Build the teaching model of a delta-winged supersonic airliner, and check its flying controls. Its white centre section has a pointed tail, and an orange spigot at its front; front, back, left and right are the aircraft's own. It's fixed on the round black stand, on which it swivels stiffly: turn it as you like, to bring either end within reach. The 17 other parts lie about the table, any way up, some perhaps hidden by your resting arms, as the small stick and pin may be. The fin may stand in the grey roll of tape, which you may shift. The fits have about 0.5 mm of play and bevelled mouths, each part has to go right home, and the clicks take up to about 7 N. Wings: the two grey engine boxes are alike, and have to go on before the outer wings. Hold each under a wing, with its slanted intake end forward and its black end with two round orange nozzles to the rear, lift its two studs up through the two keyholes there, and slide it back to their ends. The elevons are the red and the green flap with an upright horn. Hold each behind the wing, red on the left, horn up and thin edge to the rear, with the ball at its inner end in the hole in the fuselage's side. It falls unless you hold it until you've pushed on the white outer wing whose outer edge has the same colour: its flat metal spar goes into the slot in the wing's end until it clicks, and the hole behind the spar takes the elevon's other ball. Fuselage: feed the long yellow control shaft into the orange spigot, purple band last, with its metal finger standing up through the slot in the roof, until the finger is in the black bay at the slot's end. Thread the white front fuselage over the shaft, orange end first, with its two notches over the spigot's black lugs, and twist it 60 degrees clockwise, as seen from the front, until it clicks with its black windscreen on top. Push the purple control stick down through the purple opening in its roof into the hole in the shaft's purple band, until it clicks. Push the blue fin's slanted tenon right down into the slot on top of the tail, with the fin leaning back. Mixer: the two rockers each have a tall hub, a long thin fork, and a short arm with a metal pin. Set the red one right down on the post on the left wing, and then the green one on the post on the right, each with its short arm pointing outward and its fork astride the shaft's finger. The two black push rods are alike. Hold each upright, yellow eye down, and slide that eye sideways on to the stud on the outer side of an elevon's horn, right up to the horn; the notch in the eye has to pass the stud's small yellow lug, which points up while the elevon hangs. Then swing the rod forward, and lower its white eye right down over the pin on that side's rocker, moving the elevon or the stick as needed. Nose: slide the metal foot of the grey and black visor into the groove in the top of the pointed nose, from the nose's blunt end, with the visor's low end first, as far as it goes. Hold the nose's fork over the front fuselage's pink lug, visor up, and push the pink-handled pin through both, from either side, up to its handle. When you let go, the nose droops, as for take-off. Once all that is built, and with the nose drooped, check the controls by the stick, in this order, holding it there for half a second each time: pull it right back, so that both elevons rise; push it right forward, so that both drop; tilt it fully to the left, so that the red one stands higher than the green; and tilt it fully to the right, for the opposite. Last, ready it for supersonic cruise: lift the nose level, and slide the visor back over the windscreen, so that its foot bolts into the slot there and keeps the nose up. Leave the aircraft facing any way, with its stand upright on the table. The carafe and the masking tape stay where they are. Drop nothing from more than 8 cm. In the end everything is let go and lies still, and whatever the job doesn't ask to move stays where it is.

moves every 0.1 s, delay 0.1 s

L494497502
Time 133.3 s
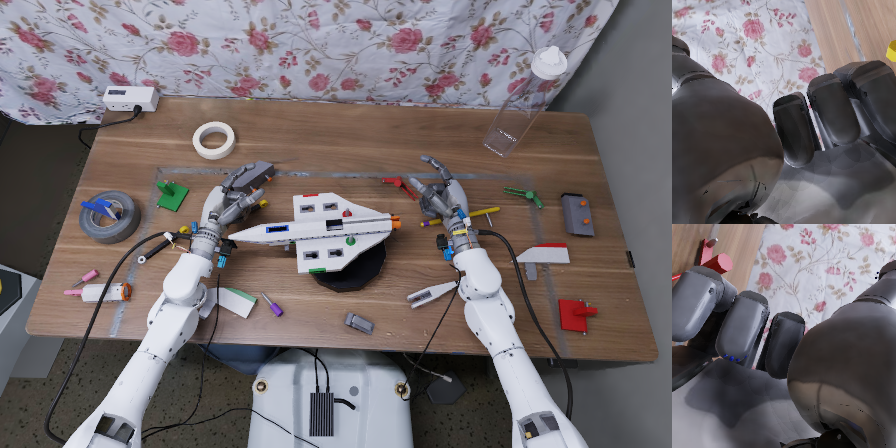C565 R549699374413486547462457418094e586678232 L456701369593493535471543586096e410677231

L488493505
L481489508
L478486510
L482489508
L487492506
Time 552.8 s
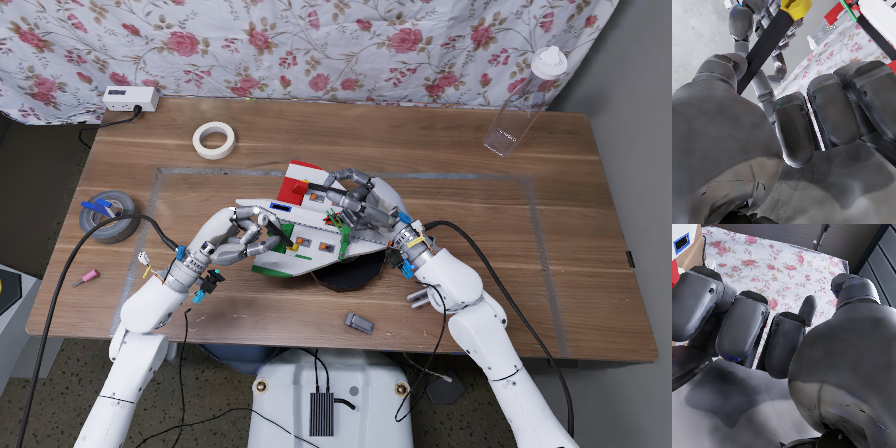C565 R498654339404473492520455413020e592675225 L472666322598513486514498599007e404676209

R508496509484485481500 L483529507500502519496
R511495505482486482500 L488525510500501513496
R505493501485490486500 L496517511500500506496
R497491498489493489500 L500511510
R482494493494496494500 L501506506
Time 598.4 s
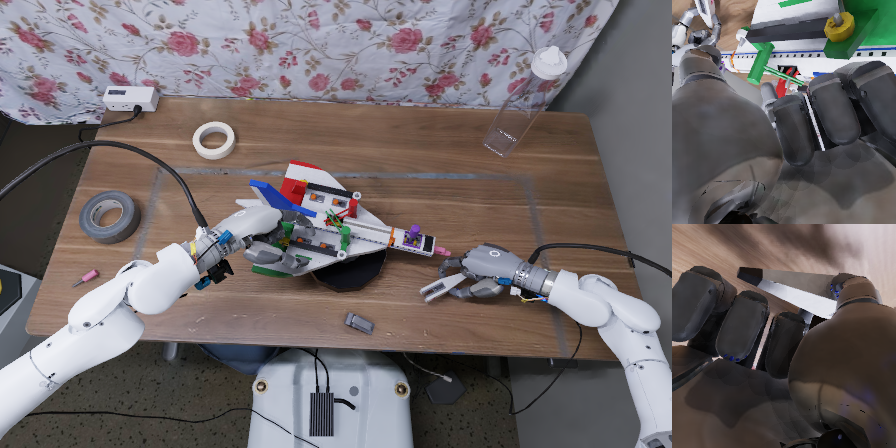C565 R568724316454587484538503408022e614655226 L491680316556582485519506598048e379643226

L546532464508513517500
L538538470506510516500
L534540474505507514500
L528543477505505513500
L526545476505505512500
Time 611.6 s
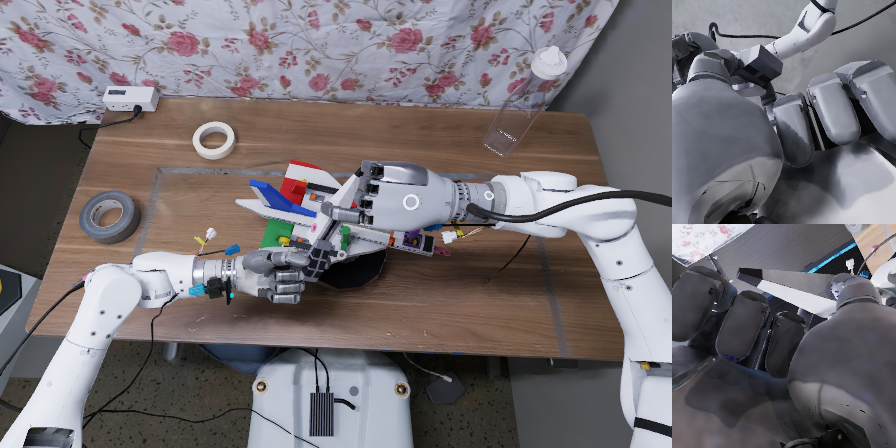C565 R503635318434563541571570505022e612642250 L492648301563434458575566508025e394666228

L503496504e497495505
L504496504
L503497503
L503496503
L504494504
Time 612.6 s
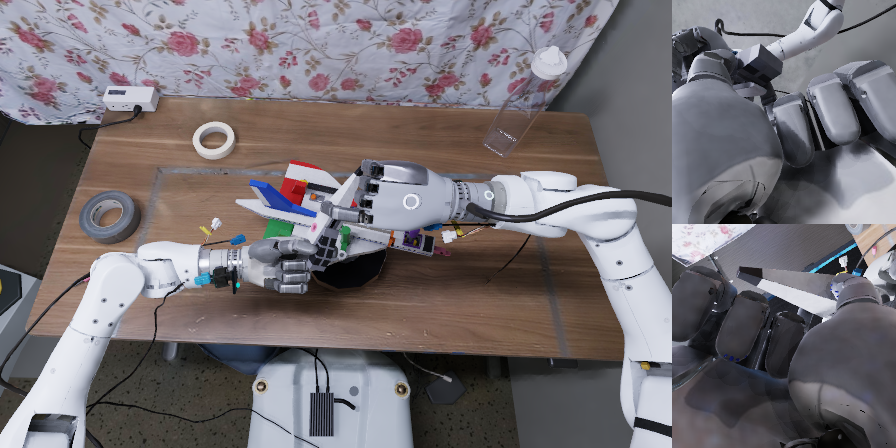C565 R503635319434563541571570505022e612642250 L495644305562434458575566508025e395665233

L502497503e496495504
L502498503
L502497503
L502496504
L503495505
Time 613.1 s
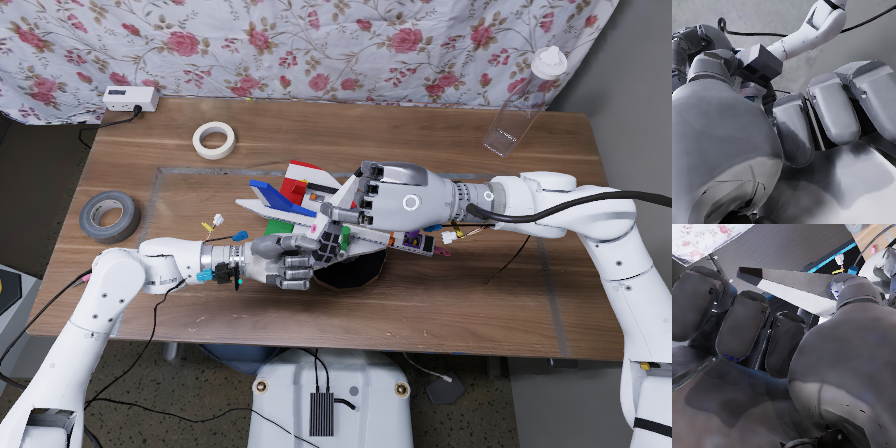C565 R503635318434563541571570505022e612642250 L496642306562434458575566508025e394664235

L502497504
L502496504
L503496505
L502496504
L501497503e497495503
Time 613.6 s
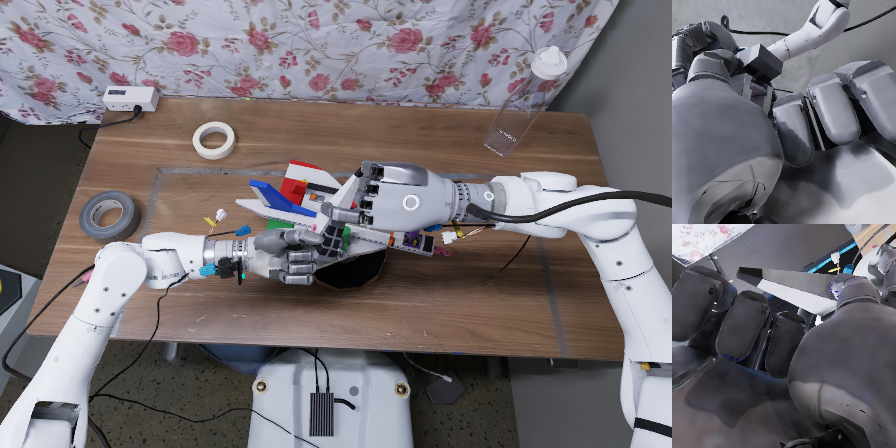C565 R503635318434563541571570505022e612642250 L498641307562434458575566508025e395664237

L501497503e496495503
L501498502
hold
hold
hold
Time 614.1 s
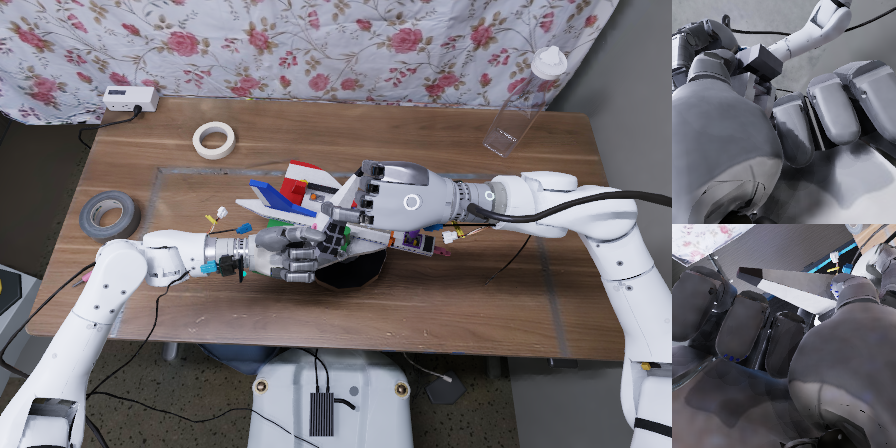C565 R503635318434563541571570505022e612642250 L498640308562434458575566507025e395663238

L500499501500500499522
L500499501500500499522
L500500501500500500519
hold
hold
hold
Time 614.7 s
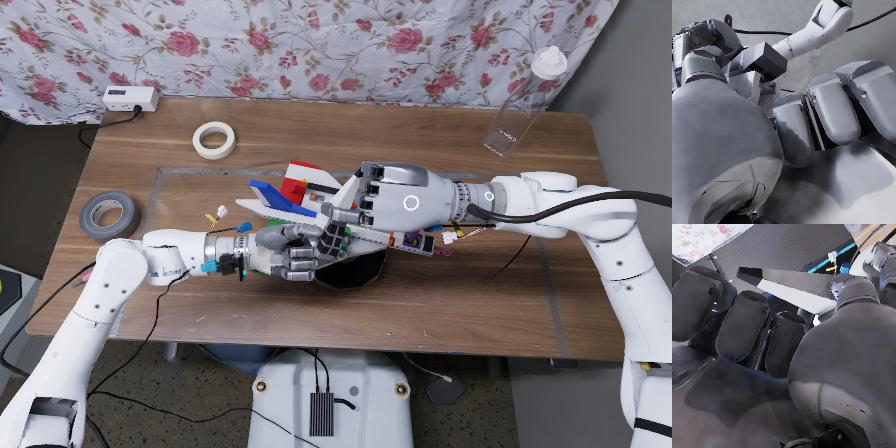C565 R503635318434563541571570505022e612642250 L498640308562434458575566507042e395663238

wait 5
L495505503
L491509506
L487513509
L485514510
L488512509
L492508507
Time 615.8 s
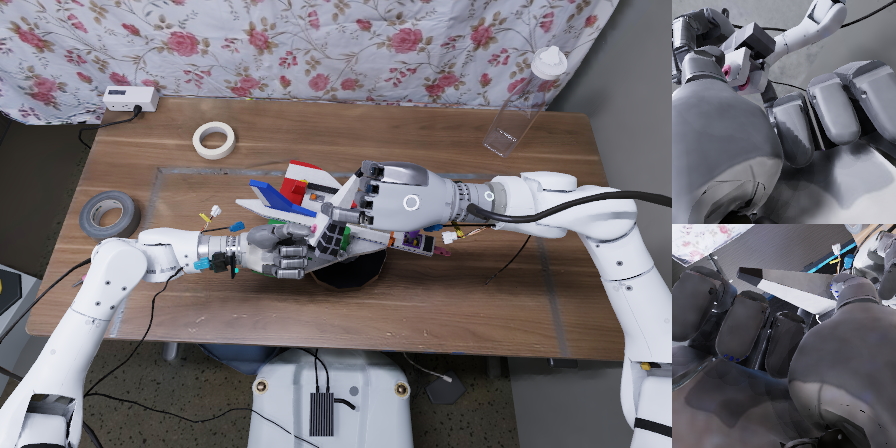C565 R503635318434563541571570505022e612642250 L493646312562434458575566507042e394662239

L496503504
L499501502
hold
hold
L500499500501499500491
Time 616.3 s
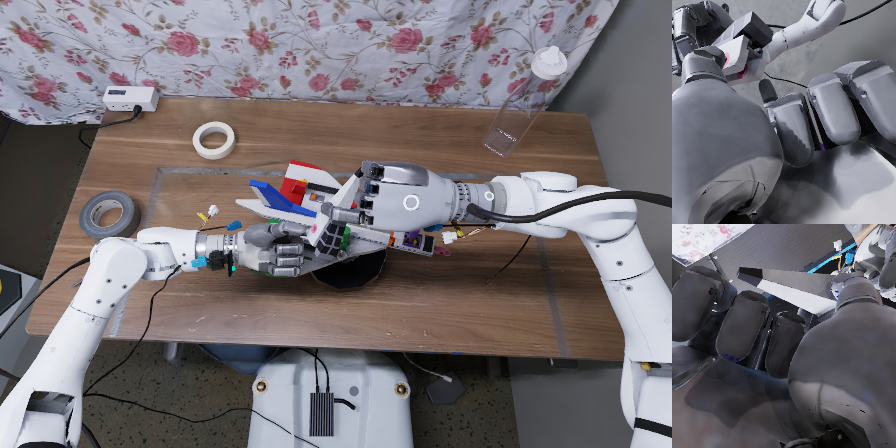C565 R503635318434563541571570505022e612642250 L492647313562434459575566507042e394661239

L500499500501499500491
hold
hold
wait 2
L499502500e499500499
L496508502502499503500e497498498
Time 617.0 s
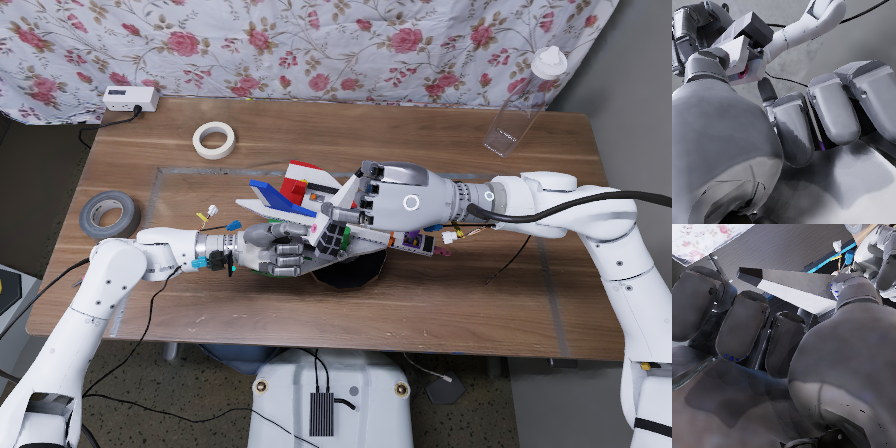C565 R503635318434563541571570505022e612642250 L492647313563434458575566509035e393661238

L491518503504498508500e495496496
L486527505505496512500e492494493
L480533507507495515500e490492491
L474539507509495518500e488490490
L467542508510495521500e487487489
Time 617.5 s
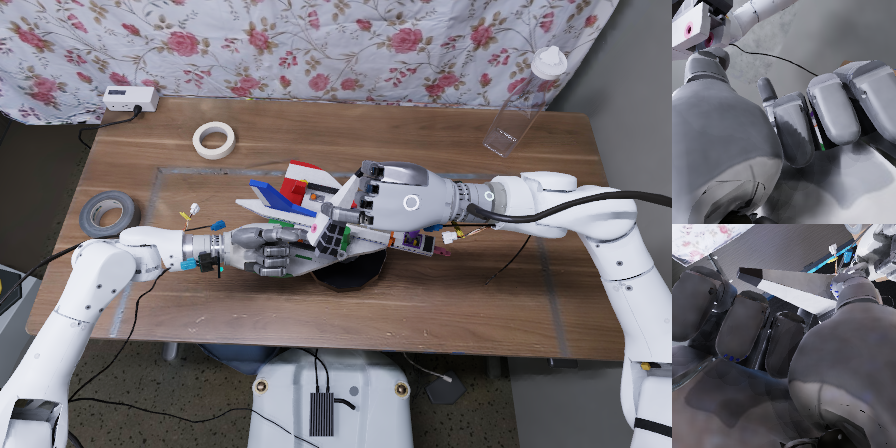C565 R503635318434563541571570505022e612642250 L484662316578456457557579522035e389658236

L460544508511496524500e486485489
L453544508511497526500e486483489
L447542508511498527500e486482488
L441540507511499528500e486480488
L437535506511500529500e486479488
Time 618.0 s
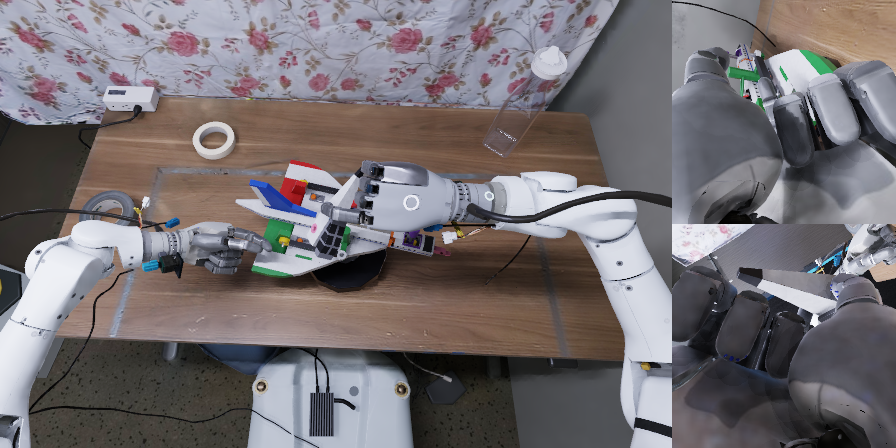C565 R503635318434563541571570505022e612642250 L459685321590507457514590542035e383650231

L434529505510501530500e488479489
L433522505509502530500e489479490
L434516505508502529500e490479492
L437509504507503527500e491479492
L441504502506504525500e493481494
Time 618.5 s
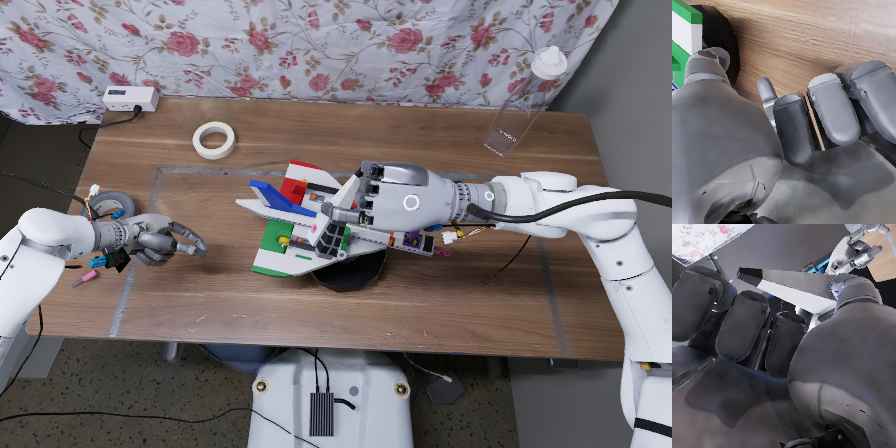C565 R503635318434563541571570505022e612642250 L424696325571558460470576557035e377640227

L447499502505503523500e494483495
L455497502504503520500e496485496
L464495502503503516500e497488498
L474495501501502511500e498491499
L486497500500501506500e499494500
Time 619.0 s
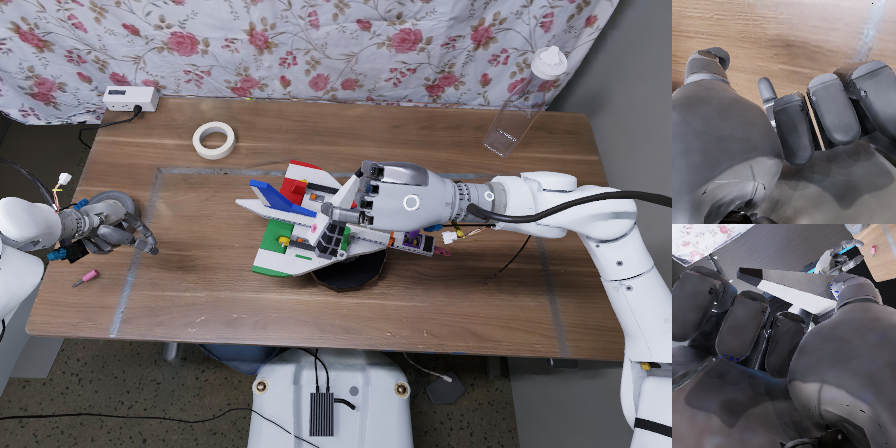C565 R503635318434563541571570505022e612642250 L402695327546580462451559564035e375633225

L494499500e499498500
L498500500
hold
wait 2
L495503501501500502500e500501499
L484511502502499507500e501504497
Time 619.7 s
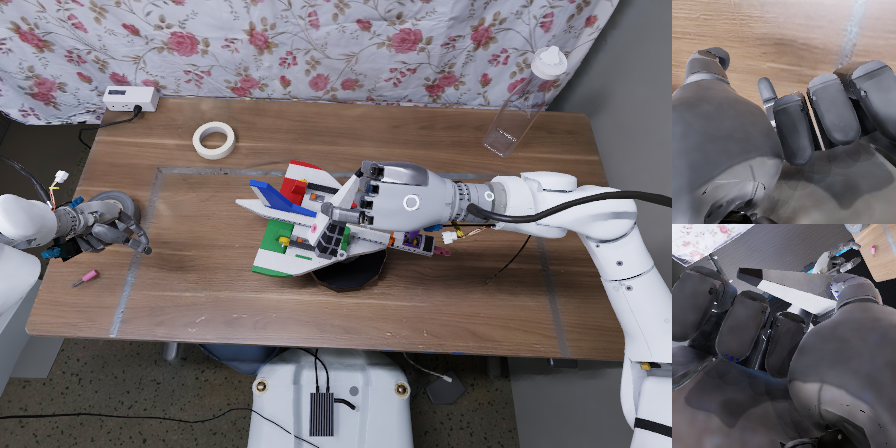C565 R503635318434563541571570505022e612642250 L400695327543582462449557565035e375633225

L470522504503499512500e501507495
L460531503504500517500e502510493
L451536501504501521500e502512491
L449538498504502523500e503513489
L450535496504504524500e503513488
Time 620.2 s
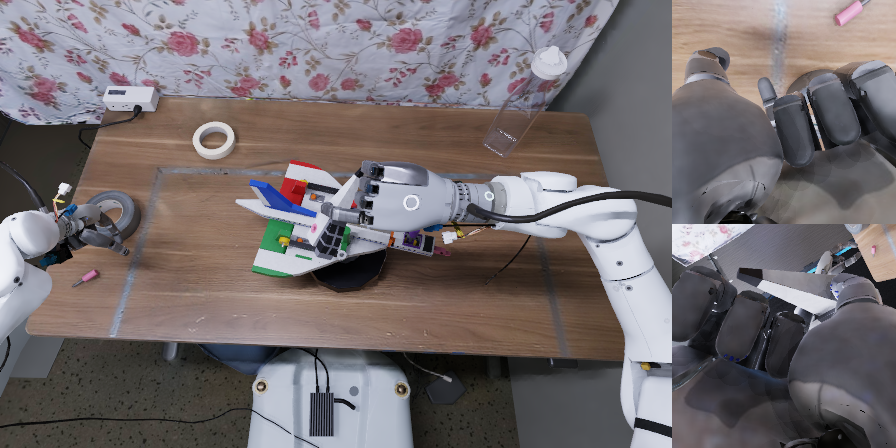C565 R503635318434563541571570505022e612642250 L378707331512595472435529570035e376637222

L455531494503506523500e503513487
L462526492502507521500e503512488
L470521492501506518500e503510489
L480517493500505513500e502507492
L489512495500504507500e501504494
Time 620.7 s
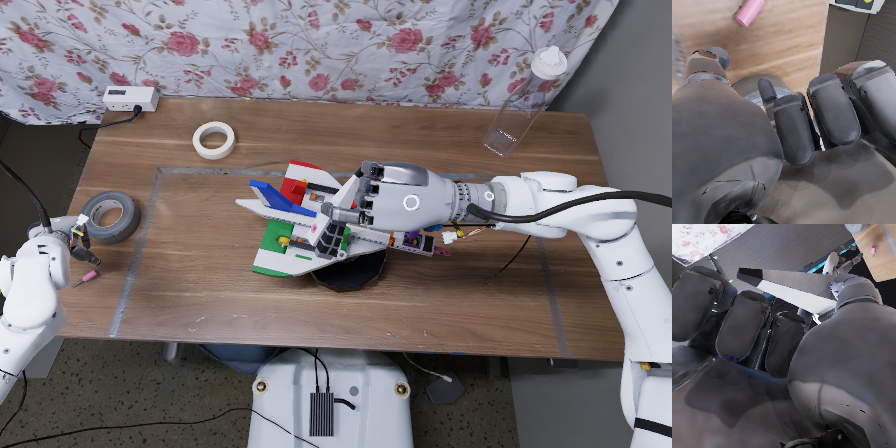C565 R503635318434563541571570505022e612642250 L359716330475594478437501578035e377641217

L496506496500502503500e501502497
L498503497
hold
hold
hold
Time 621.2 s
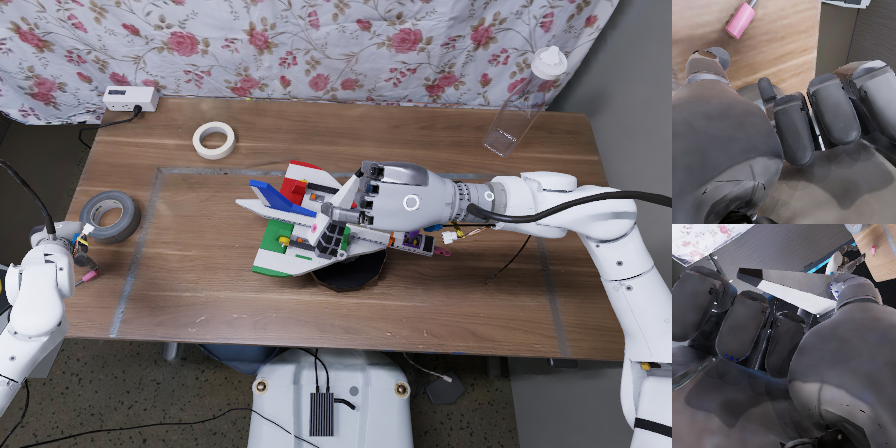C565 R503635318434563541571570505022e612642250 L358718329472594478438500579035e377643215

L499507500
L498515499
L498518497
L498515498
L499507500
L500502500
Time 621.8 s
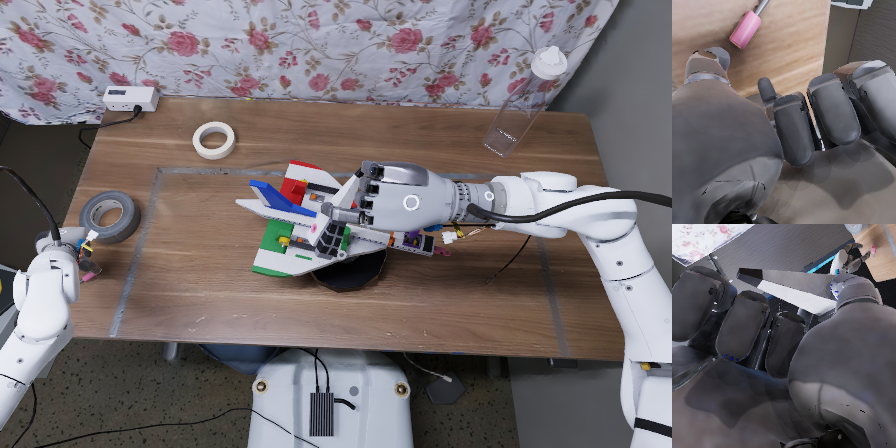C565 R503635318434563541571570505022e612642249 L357724328472594478438500579035e378645215

hold
hold
R503503506498504501490
R507507511496507502490
R516514518492512504490
R521518523489516506490
